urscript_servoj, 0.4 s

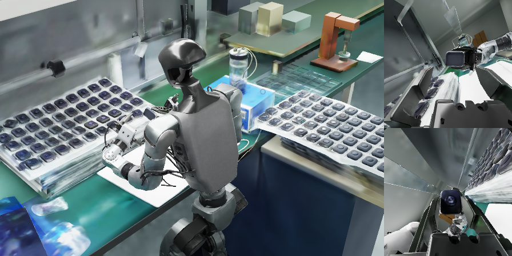R joints -17 -9 -11 -4 74 57 46, 259 -29 187, 45 81 37, 44 16 -88, 40. L joints -23 10 5 15 -22 -38 -83, 252 29 175, 17 -93 31, -83 -31 -47, 82. Camera -911 885 1084, 61 -58 -54, -69 -72 0
servoj([-0.2959, -0.1580, -0.1938, -0.0696, 1.2877, 1.0025, 0.8078]) # right
rq_move(130) # right
servoj([-0.4078, 0.1811, 0.0889, 0.2684, -0.3865, -0.6590, -1.4542]) # left
rq_move(0) # left

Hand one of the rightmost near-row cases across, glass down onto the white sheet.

servoj([-0.3013, -0.1579, -0.1890, -0.0767, 1.2947, 0.9876, 0.8216]) # right
rq_move(168) # right
servoj([-0.4234, 0.1812, 0.0766, 0.2668, -0.3969, -0.6580, -1.4507]) # left
